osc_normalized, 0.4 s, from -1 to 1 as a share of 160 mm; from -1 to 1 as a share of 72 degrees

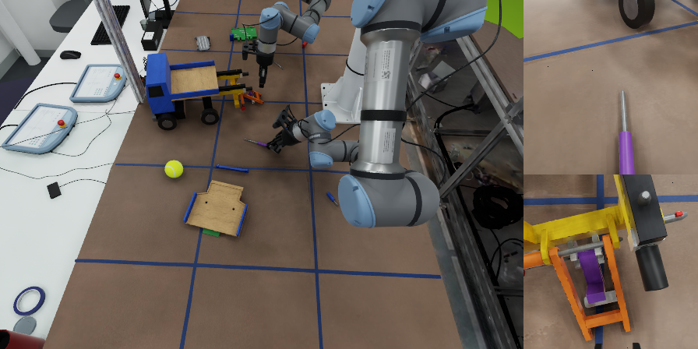R 420 -32 89, 11 0 -99, -1 -100 0, 30. L 374 281 18, 61 -25 -75, -36 -93 1, 13. Camera 379 1118 998, 2 -57 -82, -100 -3 0

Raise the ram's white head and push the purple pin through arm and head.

[0.071, 0.027, 0.082, 0.121, -0.105, -0.383, 0.35, 0.021, -0.061, 0.214, 0.008, 0.027, -0.107, 1.00]
